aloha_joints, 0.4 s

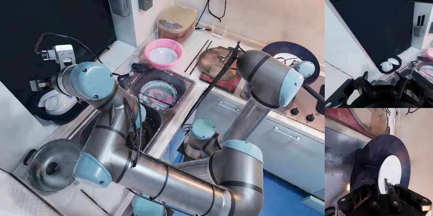R joints -195 -111 -111 -9 106 73, -228 -861 364, 11 -67 -74, 11 -73 68, 22. L joints -69 -52 -98 -69 70 -138, 393 127 813, 81 -6 -59, -33 -87 -36, 88. Camera -127 299 1315, 32 -46 -83, -82 -57 0
[-1.204, -0.905, -1.706, -1.206, 1.224, -2.408, 1.00, -3.395, -1.930, -1.935, -0.156, 1.852, 1.266, 0.25]

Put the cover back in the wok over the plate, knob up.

[-1.204, -0.905, -1.706, -1.206, 1.224, -2.408, 1.00, -3.241, -1.757, -1.821, -0.615, 1.788, 1.287, 0.81]
